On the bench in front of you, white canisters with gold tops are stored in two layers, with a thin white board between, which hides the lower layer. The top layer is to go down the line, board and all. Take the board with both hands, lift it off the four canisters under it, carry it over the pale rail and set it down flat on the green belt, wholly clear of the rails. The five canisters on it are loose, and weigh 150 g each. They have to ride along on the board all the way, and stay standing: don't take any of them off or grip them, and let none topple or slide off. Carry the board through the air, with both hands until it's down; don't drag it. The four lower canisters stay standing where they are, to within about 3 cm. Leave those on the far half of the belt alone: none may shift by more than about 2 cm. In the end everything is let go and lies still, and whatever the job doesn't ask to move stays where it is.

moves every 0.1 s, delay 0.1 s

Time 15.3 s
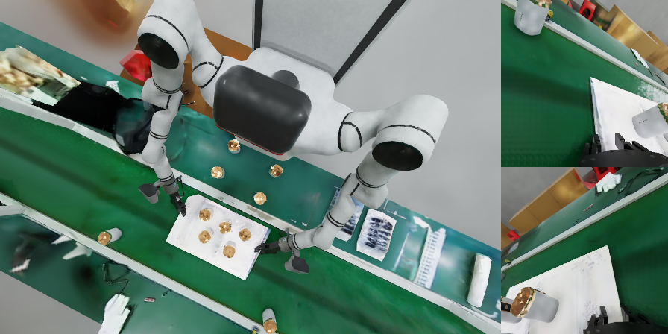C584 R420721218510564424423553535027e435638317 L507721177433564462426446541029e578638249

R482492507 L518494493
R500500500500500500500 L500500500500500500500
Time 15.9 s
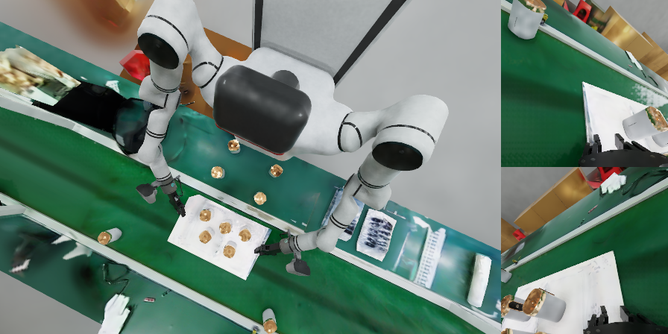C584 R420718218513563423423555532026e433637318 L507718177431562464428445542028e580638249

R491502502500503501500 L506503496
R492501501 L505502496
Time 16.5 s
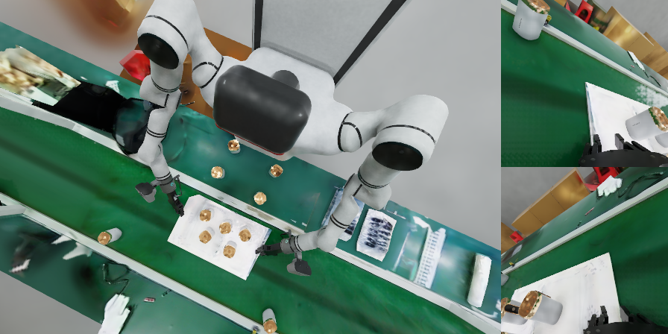C584 R418719219510563423423554534026e434637319 L508719177432563463427445541028e580638249

hold
hold
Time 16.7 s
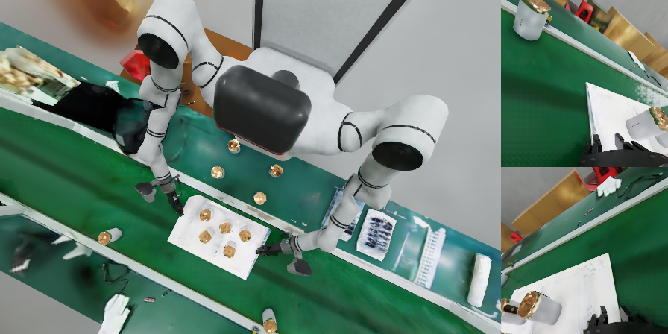C584 R418719219510563423423554534026e434637319 L509719177432563463427446541028e580638249

hold
R494493505 L508493499
R488486510 L515486497
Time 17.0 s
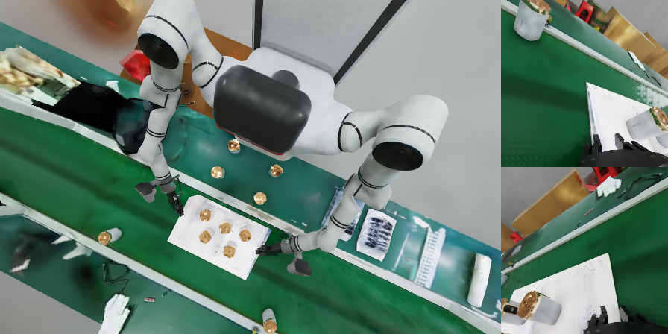C584 R418718219510563423423555534026e433637319 L509718176432563463427445541028e581637249

R483478518501500501538 L524479500500500500536
R484473524501500500538 L528473505500500500536
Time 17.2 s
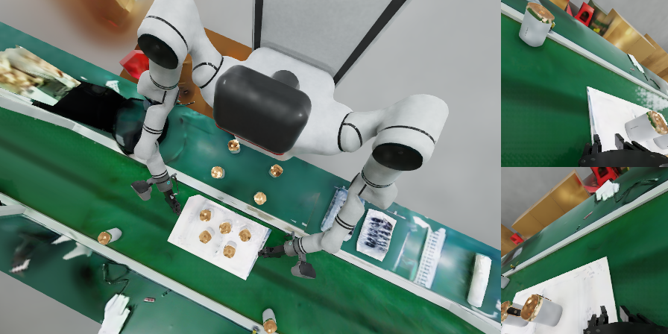C584 R415714221510563423424555535032e431636323 L512714176432562462427445541034e585636250

R487470528500499502526 L530471510499500499524
R492469530501499501508 L528471514499501498506
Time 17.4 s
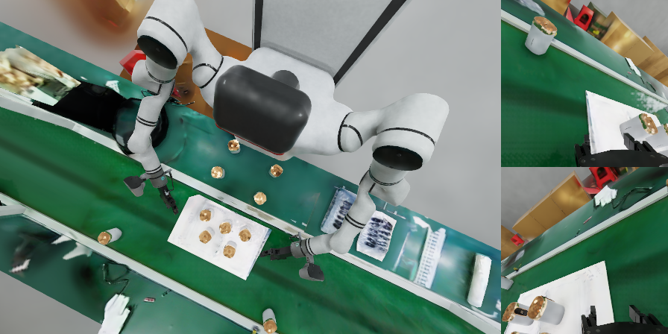C584 R413708225510562423424555535059e429634330 L517707177431562462427444540060e592634253

R497483519 L517485511
R497497508 L507498504
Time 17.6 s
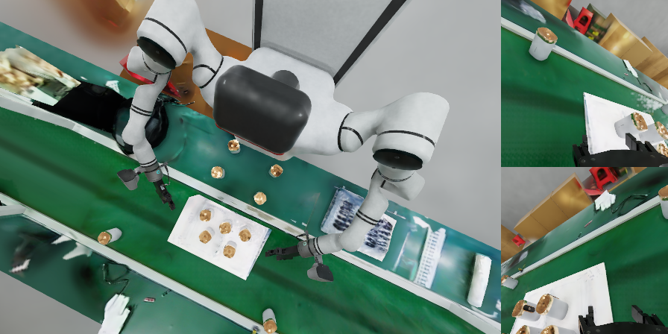C584 R411702230510563423424555535063e427631336 L522702179432562462427445541063e598632256

R501501502 L500501503
hold
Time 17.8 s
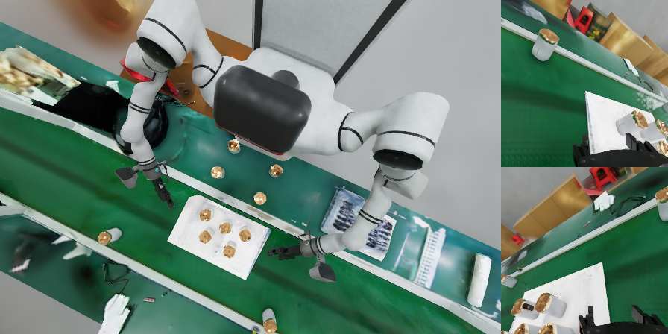C584 R411702231510563423424555535063e427630338 L523702179432563462427446541063e599632256

hold
hold
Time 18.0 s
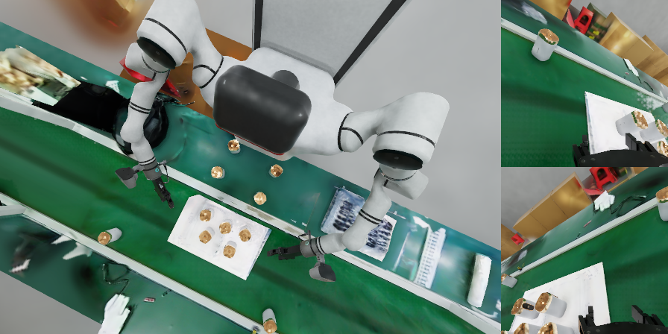C584 R411702231510563423424555535063e427630338 L523702179432563462427446541063e599632256

hold
hold
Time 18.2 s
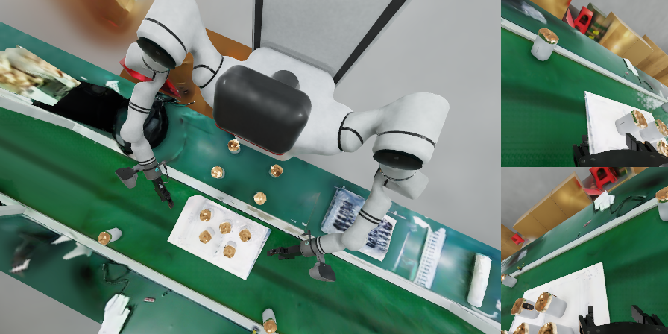C584 R411702232510563423424554535063e427630338 L523702180432563462427446541063e599632256

hold
hold
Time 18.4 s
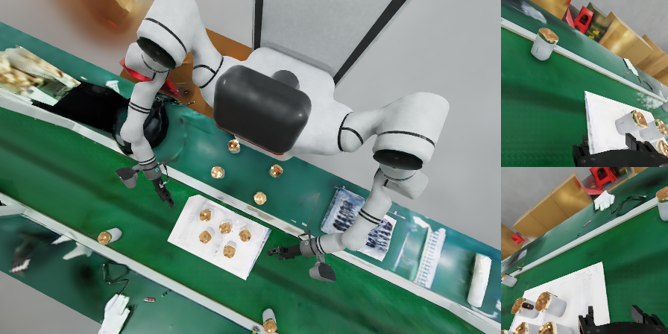C584 R411702232510563423424554535063e427630338 L523702180432563462427446541063e599632256

hold
hold
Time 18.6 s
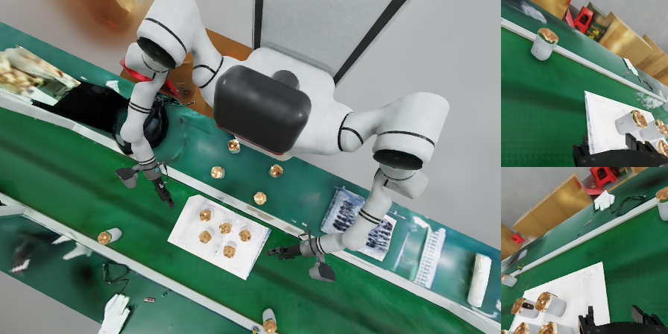C584 R411702232510563423424554535063e427630338 L523702180432563462427446541063e599632256

hold
hold
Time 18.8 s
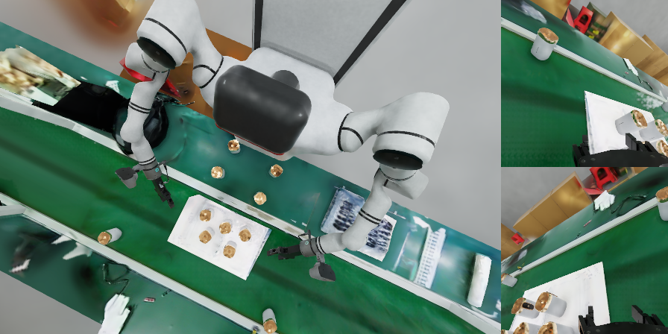C584 R411702232510563423424554535063e427630338 L523702180432563462427446541063e599632256

hold
hold
